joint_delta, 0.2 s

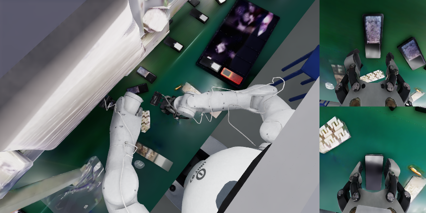R joints -71 -49 47 -112 -55 30 65, 377 -164 18, 43 13 -90, 30 -96 0, 65. L joints 5 -99 25 -42 -56 56 -18, 537 5 41, 32 10 -94, 30 -96 0, 71. Camera 274 6 952, 13 -15 -98, -76 -65 0

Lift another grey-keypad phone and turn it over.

R500500500500500500500499 L499500501500498499501501
